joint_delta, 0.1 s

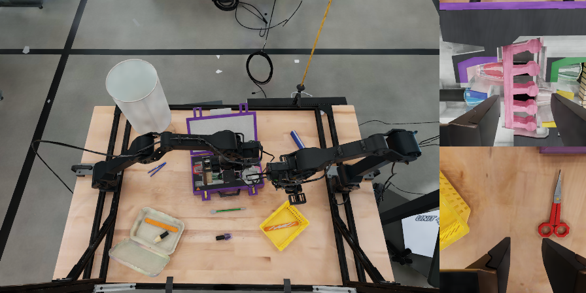R joints 5 81 50 -58 -1 -2, -18 -240 90, 0 0 -100, 99 13 0, 23. L joints 7 140 123 -74 -1 90, 50 -10 67, 0 0 -100, -11 99 0, 40. Camera -299 4 1055, 41 1 -91, 1 -100 -1

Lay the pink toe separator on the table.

R500500500500500500501 L503501500501500501501
